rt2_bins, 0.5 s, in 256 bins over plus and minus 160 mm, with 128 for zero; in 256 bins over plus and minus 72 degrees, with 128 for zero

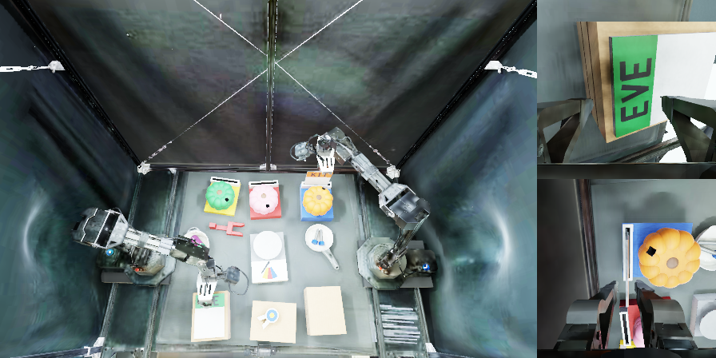R 330 -211 230, 1 1 -100, -100 0 -1, 19. L -142 211 107, -46 -2 -89, -89 -7 46, 65. Camera -227 4 1244, 44 0 -90, 1 -100 1

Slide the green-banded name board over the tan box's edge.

0 128 128 128 128 128 128 177 128 128 128 128 128 128 0
